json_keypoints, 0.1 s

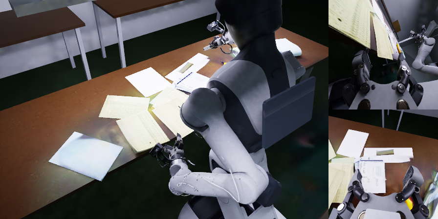R 563 -335 242, 78 23 -58, 28 -96 1, 121. L 183 208 61, 87 -48 -9, -17 -48 86, 73. Camera -458 706 1016, 61 -42 -68, -57 -82 0
{"right": {"points": [469.1, -362.5, 311.5, 543.1, -267.7, 241.6, 582.9, -402.6, 242.4]}, "left": {"points": [77.8, 264.9, 72.0, 174.5, 185.0, 100.6, 190.5, 230.1, 20.7]}}

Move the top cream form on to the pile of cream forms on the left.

{"left": {"points": [66.0, 247.2, 50.1, 164.4, 172.6, 82.0, 176.5, 204.6, 2.7]}}
